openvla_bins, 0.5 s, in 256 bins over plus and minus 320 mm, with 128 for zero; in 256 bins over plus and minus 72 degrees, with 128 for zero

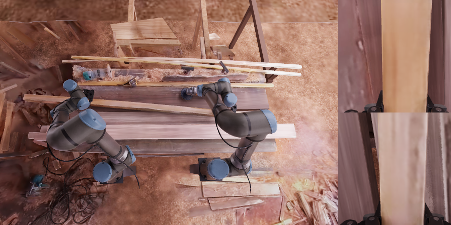R 368 8 1394, -1 30 95, -9 95 -30, 48. L -620 -80 1401, -1 30 95, -8 95 -30, 47. Camera 1357, 2 -30 -95

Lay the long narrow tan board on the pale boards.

128 125 118 128 128 128 22 128 125 118 128 128 128 19
